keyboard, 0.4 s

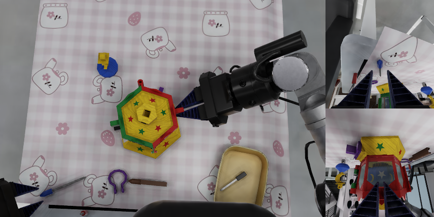R 37 855 177, -75 64 -15, 20 0 -98, 11. L -308 928 -18, 43 88 22, -38 -4 92, 31. Camera 968, 0 98 21, 100 0 0

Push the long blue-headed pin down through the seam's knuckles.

R> x11 L> d7 f13 w3 q1 j1
